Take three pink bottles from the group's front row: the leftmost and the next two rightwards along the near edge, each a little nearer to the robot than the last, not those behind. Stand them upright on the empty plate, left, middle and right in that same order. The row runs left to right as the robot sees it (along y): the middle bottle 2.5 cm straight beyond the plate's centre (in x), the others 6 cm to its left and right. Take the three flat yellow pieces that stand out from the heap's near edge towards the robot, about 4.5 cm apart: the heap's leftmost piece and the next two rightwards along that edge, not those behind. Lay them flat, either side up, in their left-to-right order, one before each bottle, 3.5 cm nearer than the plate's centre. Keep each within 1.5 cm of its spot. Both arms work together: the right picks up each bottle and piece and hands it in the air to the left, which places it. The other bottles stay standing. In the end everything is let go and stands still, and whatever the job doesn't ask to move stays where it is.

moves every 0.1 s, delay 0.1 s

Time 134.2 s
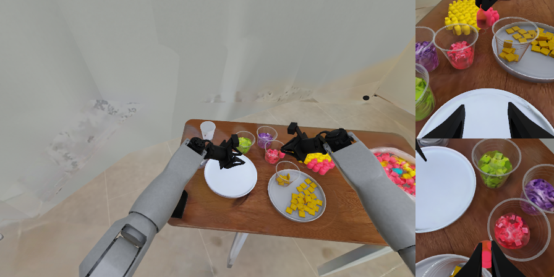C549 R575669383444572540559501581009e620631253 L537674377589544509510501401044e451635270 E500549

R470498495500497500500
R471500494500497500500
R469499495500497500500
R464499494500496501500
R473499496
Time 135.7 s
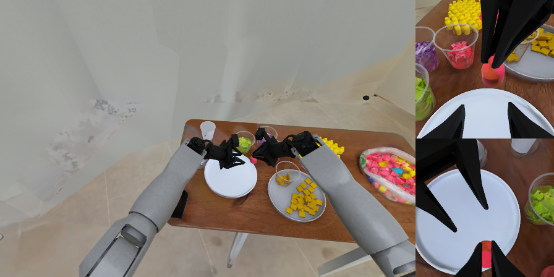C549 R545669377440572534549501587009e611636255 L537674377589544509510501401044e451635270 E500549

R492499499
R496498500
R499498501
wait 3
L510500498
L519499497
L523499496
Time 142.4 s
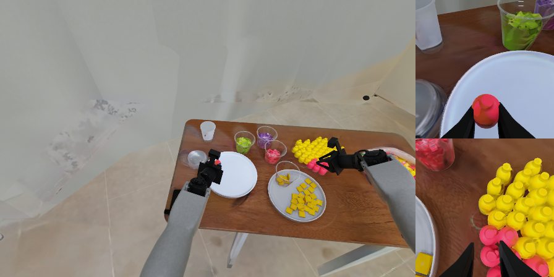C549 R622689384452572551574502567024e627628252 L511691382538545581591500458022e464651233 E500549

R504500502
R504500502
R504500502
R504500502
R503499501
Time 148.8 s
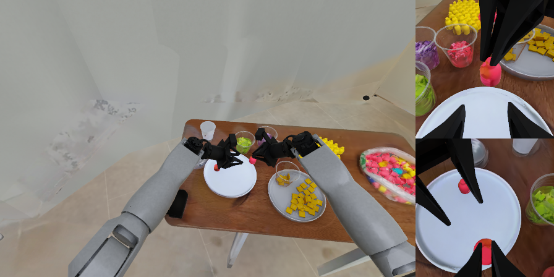C549 R545669376439572533549501587009e611636254 L534673376589545510511500401043e445635270 E500549

R495498501 L501498500
R497500500 L501498500
L501498500
hold
hold
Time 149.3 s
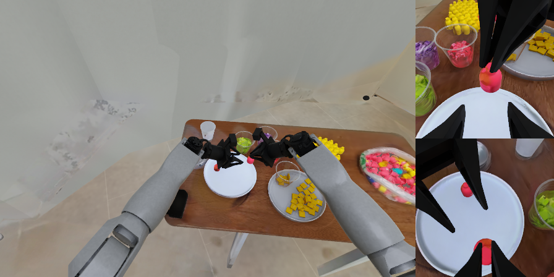C549 R543669376439572533548501587009e610636255 L535673376589545510510500401043e447635270 E500549

L511501499
L522502499
L527502499
L525501499
L517501500
L512501501
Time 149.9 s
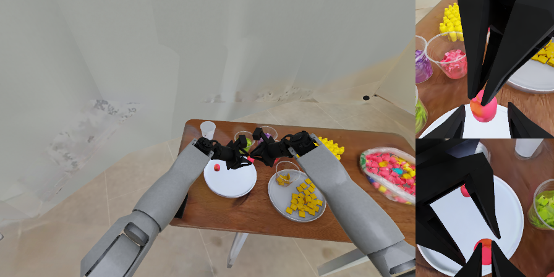C549 R543669376439572533549501587009e610636255 L545673375589544509509501400043e451635271 E500549

L505501501
L500502501
L499501501499499500475
L499501501499499500475
L499500501500499500486
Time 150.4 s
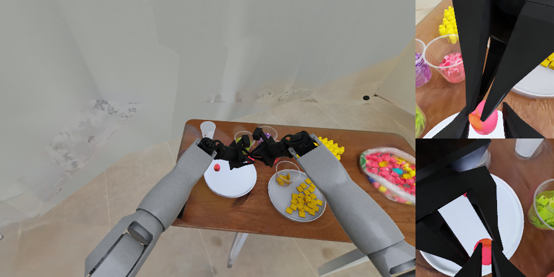C549 R543669376439572533548501588009e610636255 L546673376589544510510501401022e453634272 E500549

hold
hold
hold
R501499500500500500517 L500500499500500500506
R501499500500500500517
R500499499500499500512
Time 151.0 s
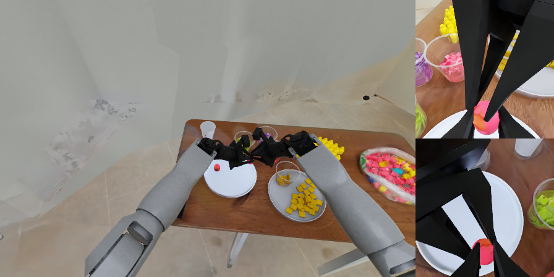C549 R544669377440572535549499587023e610636255 L546674375589544509510501400022e453634271 E500549

R498499498
R498499498
R498500498
R498501498
R503496496500501500500 L497500501
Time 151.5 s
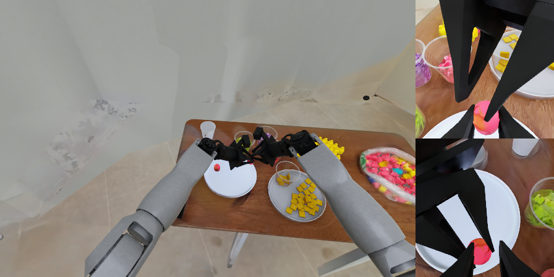C549 R544669377440572534549499587024e611636254 L547673375589544509510501400022e453635271 E500549

R507491494500503500500 L495500501
R519487493500505501500 L490501500500496500500
R529488491499505501500 L484503501500491501500
R526492494499504500500 L482508503499491502500
R533501499500505498500 L480509500499492502500
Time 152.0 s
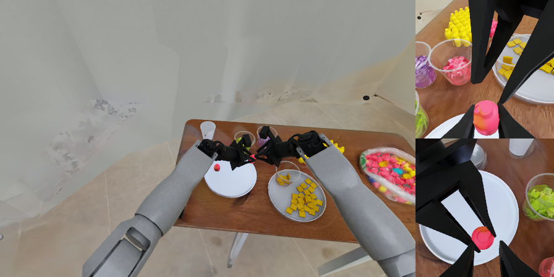C549 R552663373440572536553502585025e615636250 L542674376587545518520501402022e451637266 E500549

R537505501501506498500 L486503498499492500500
R541507500501506498500 L489498497500490499500
R531506501501505498500 L494502494499495500500
R532504503501505498500 L493504495499495500500
R536504503501505499500 L489502501499491500500
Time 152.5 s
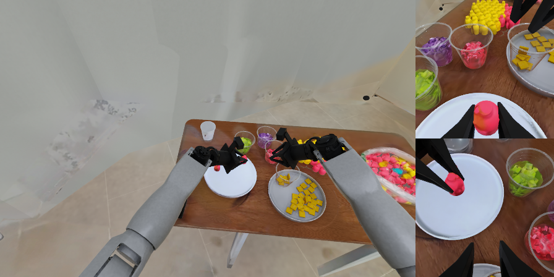C549 R564665373442572539558501582025e620635246 L538675376584545529533501405022e448641260 E500549

R543505503501506499500 L486500503500489499500
R535508502500505497500 L493503497499495499500
R533507501500505497500 L495505498499495500500
R536506502500505498500 L492503503499491500500
R542506501500506499500 L492501505500490499500
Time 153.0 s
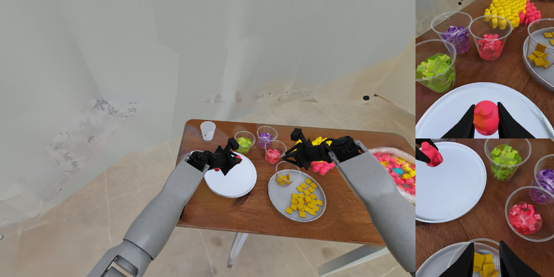C549 R579666374445571543563502578025e625633243 L531675380576545546551502414022e448644254 E500549

R533505502501505498500 L496502500499494499500
R534506501501505498500 L499505498499495499500
R536506501500505499500 L498505502500492499500
R541507501500506499500 L498507503500490499500
R533506501500505498500 L501506499499494499500
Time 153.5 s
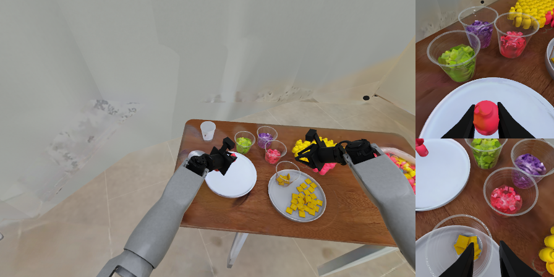C549 R593668374447571546567502574025e628632240 L527678382569545557563502423022e450646250 E500549

R534504502501505497500 L503507498499495499500
R537505502501505498500 L501508501500492499500
R542506501500505499500 L499510502500489499500
R533507500500505498500 L504508496499495499500
R534504501500505498500 L506510495499495499500
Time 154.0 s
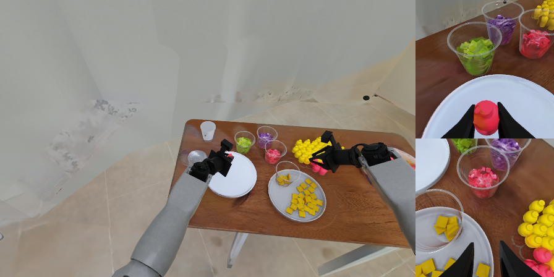C549 R608670374451572549572502570025e631630239 L526682383559545567574501433022e456648245 E500549

R536504501500505498500 L502511498499492499500
R544505501500506498500 L503511500500489499500
R534504501501505498500 L507510495499495499500
R532508501501505498500 L507510495499495499500
R533515501500505499500 L504507498500491499500
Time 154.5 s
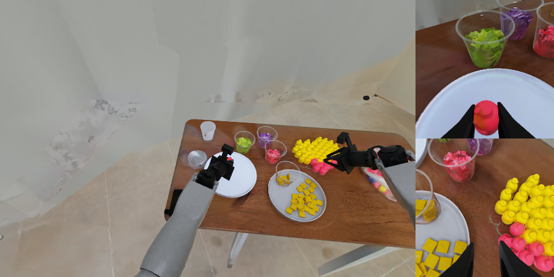C549 R622671375454571553575500566025e634628238 L525687383549545574583501444022e463649241 E500549

R537519501500506499500 L503508499500489499500
R528525502500506498500 L509508495499496498500
R514525504500505498500 L508508496
R505521504500504499500 L504504499
R500517507 L503501500
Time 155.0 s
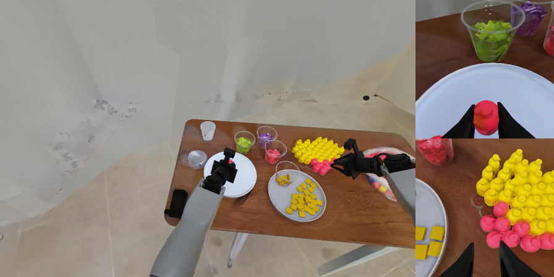C549 R630683375457572554579502561025e632628240 L526691383541546579589500454022e467650238 E500549

R500513509 L502498500e492499504
R501510510 L502498500e491499504
R501506509 L499497502
R502505507 L501497501
R502506506 L503499500
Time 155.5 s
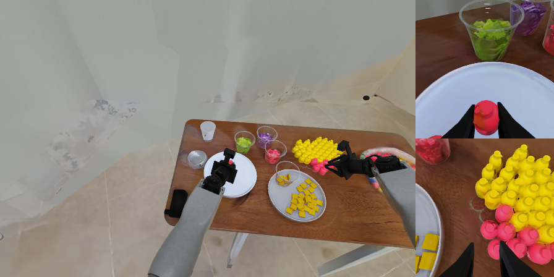C549 R628686378457572555580502561025e629630243 L526691383542545579588500453022e466650239 E500549

R502506506 L502499499
R502507506 L501499500
R502507506
R503505504 Le493499503
R504502503 Le493499502
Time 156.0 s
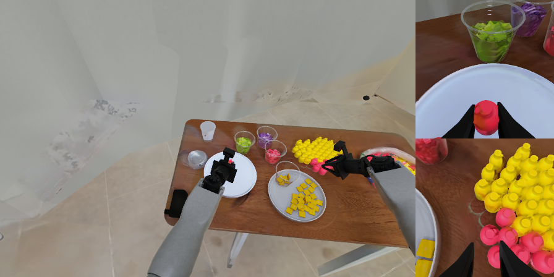C549 R627689379457572555580502560025e628630245 L527690383543545578588499452022e466650239 E500549

R506501502 L497500501
R506501502 L498500501
R506501502
R505501501
R504501501
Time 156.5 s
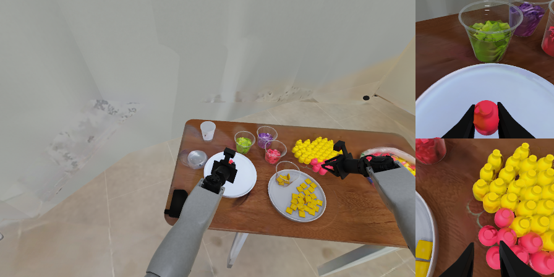C549 R628689380458572555580501560025e627630245 L526690383542545579588500453022e464650240 E500549

R502500501
hold
hold
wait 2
R498503502 L500505500
R496507505 L500510500
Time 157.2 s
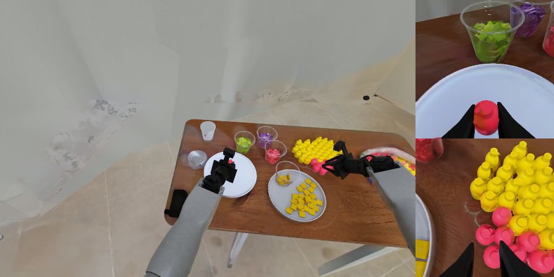C549 R628689380458572555580501560025e627630246 L526690383542545579588500453022e464650240 E500549

R494509507 L500515500
R492509507 L501515500
R493509507 L502512500
R495509507 L503509500
R496507506 L504506500
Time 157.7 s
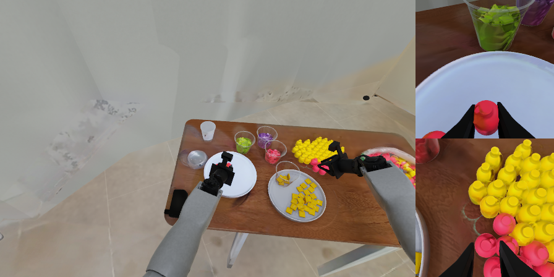C549 R625694384458572555580501559025e624631249 L524697384542544579588501453022e465649241 E500549

R496505504 L504505499
R498503502 L504504498
L503504497
R500501500500500500481 L503504497499500500522e497500501
R500500500500500500481 L503503497499500500522e497500501
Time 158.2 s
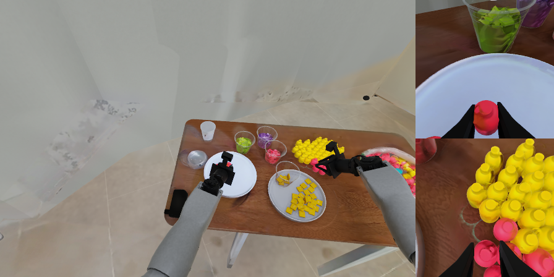C549 R625695384458572556580501559015e623631251 L525698384542544580588500453029e465649241 E500549

R500500500500500500492 L501502498500500500515
L497500501
L498499501
hold
hold
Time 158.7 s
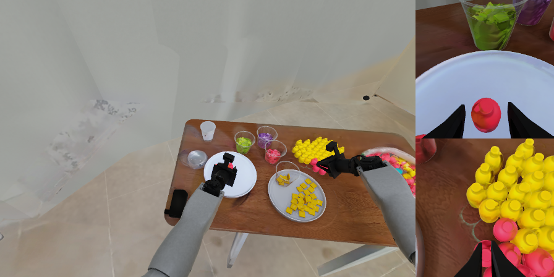C549 R625695384458572556580501559009e623631251 L526698384542544579588500453043e465649241 E500549

hold
hold
R500493499500499500500 L499496500
R500486499500498500500 L499494499
R500474499500496500500 L499490497500504500500
R502463500500495499500 L499487495500508500500
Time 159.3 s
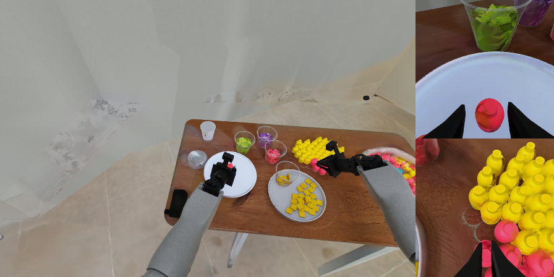C549 R624692384457572554579501562009e624630251 L525697383543544579588500452043e463649241 E500549

R504471501500496499500 L497491496500507500500
R503471501501497499500 L495491498500507501500
R500466500500497500500 L498487497499510500500
R496461498500496501500 L499482497500512500500
R499473499 L496486501501507500500
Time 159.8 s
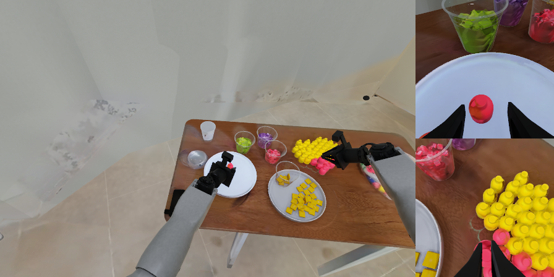C549 R623676384453572551574501567009e629627250 L526692380556545570578499438043e455649242 E500549

R489482498500497499500 L495487501501507500500
R474486497500496500500 L498486496500511500500
R465486496500496500500 L499484495500513500500
R460492496500495500500 L494482499501511501500
R460498496499495500500 L495482499501511501500
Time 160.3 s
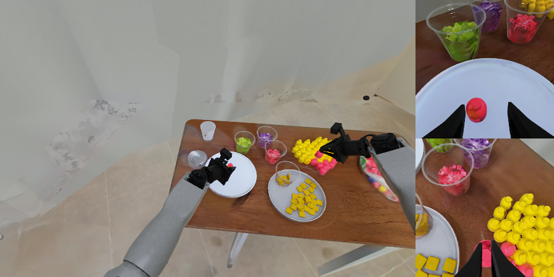C549 R611668384451572549570499572009e630627248 L524685378568545558565500424043e446646246 E500549

R460501496499496501500 L496482498501511500500
R473500497 L498488499500507500500
R472499497500497501500 L499488499500507500500
R469500496500497500500 L502486496500511500500
R462499496500496500500 L501483496501512500500
